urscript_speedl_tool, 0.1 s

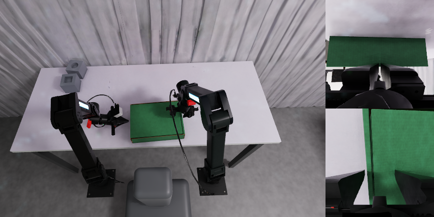R 74 930 488, -20 98 -2, -98 -20 -8, 56. L -214 937 464, 88 46 15, -16 0 99, 3. Camera 1004, -1 87 50, 100 2 0

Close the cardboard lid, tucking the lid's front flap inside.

speedl(in_tool([0.001, -0.044, -0.134, 0.03, -0.04, -0.01]), a=5) # right
rq_move(87) # right
speedl(in_tool([-0.012, 0.007, -0.096, 0.04, -0.01, 0.00]), a=5) # left
rq_move(201) # left
